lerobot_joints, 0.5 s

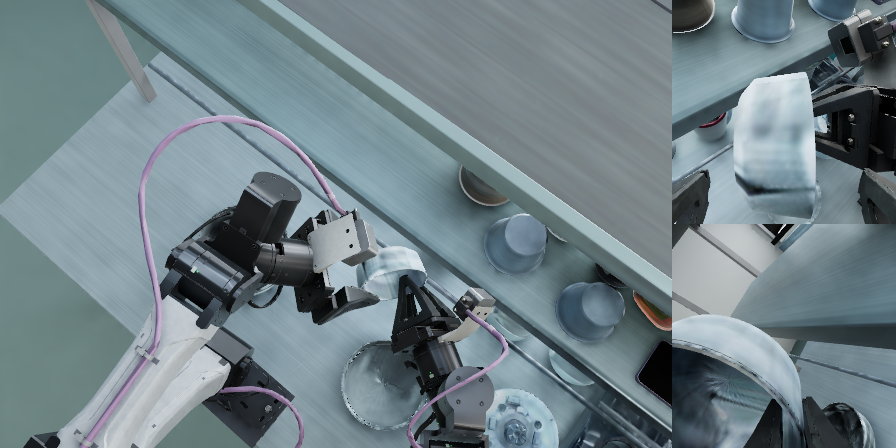R joints 35 71 16 48 -22 48, 254 53 448, 55 83 -11, 49 -42 -77, 9. L joints 6 45 50 -54 42 23, 215 109 508, 55 -62 -57, -62 -75 22, 77. Camera 44 13 1305, 24 20 -95, 64 -77 0
{"right_j1.pos": 34.8, "right_j2.pos": 71.2, "right_j3.pos": 16.1, "right_j4.pos": 48.4, "right_j5.pos": -21.6, "right_j6.pos": 47.8, "right_grip.pos": 10, "left_j1.pos": 5.9, "left_j2.pos": 45.4, "left_j3.pos": 50.1, "left_j4.pos": -54.1, "left_j5.pos": 41.7, "left_j6.pos": 22.8, "left_grip.pos": 86}

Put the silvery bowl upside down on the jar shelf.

{"right_j1.pos": 34.8, "right_j2.pos": 71.2, "right_j3.pos": 16.1, "right_j4.pos": 48.4, "right_j5.pos": -21.6, "right_j6.pos": 47.8, "right_grip.pos": 0, "left_j1.pos": 4.3, "left_j2.pos": 45.3, "left_j3.pos": 48.2, "left_j4.pos": -50.1, "left_j5.pos": 39.3, "left_j6.pos": 20.4, "left_grip.pos": 86}
